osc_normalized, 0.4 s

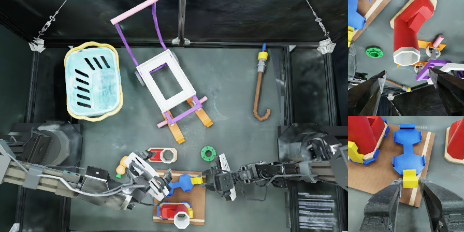R -109 -82 49, -22 84 -50, 97 26 1, 22. L -43 58 160, 30 -31 -90, 71 70 -1, 58. Camera 3 7 866, 15 2 -99, 1 -100 -1

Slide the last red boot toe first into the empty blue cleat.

[0.000, 0.000, 0.000, 0.000, 0.000, 0.000, 1.00, 0.047, -0.055, -0.168, -0.003, 0.016, -0.006, -1.00]
